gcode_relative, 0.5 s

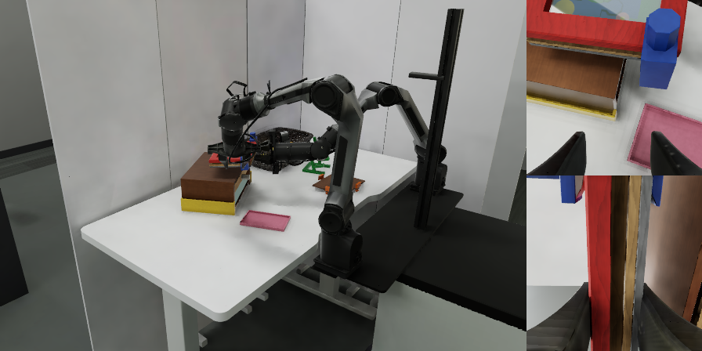R 414 126 170, 86 51 -9, -5 -9 -100, 26. L 353 272 192, 39 -44 -81, -75 -66 0, 37. Camera -441 1112 636, 59 -71 -38, -77 -64 1

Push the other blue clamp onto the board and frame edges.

T1 G91 G1 X0.5 Y2.1 Z5.0 A-39.4 B-20.2 C7.0 S0.0
T2 G91 G1 X0.0 Y0.0 Z0.0 A0.0 B0.0 C0.0 S37.7
